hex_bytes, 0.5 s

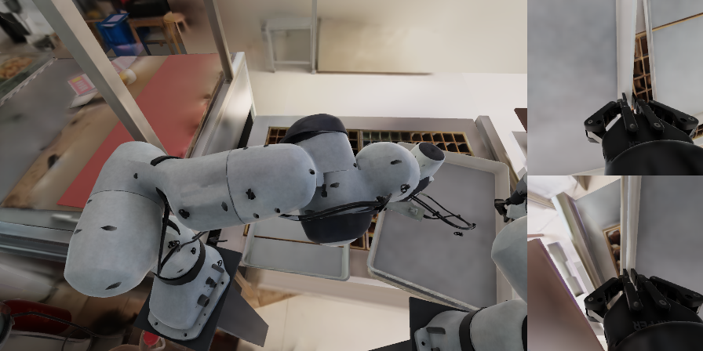R 726 883 404, 15 99 -3, -89 14 43, 14. L 336 891 489, -12 99 9, -89 -15 42, 17. Camera 1012, -10 79 60, 99 13 0

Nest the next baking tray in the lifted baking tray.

865B8A6E87FE7FC788FFD909B7D7E4815828784FFA
